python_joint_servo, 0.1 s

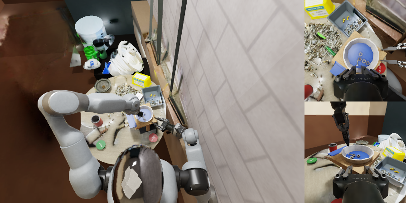R joints -85 68 30 123 1 -27 -52, 388 -57 183, 52 76 -39, 83 -56 1, 37. L joints -66 -73 114 -112 -159 32 -24, 410 44 227, 15 -11 -98, -56 -83 0, 16. Camera -13 -34 1281, 45 -1 -89, -2 -100 1
right.servo_j([-1.485, 1.193, 0.530, 2.143, 0.020, -0.468, -0.912])
right.gripper.move(0.037)
left.servo_j([-1.146, -1.269, 1.986, -1.951, -2.780, 0.559, -0.412])
left.gripper.move(0.016)

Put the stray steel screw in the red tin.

right.servo_j([-1.490, 1.192, 0.526, 2.139, 0.016, -0.477, -0.910])
right.gripper.move(0.036)
left.servo_j([-1.081, -1.287, 1.998, -1.930, -2.750, 0.520, -0.407])
left.gripper.move(0.017)
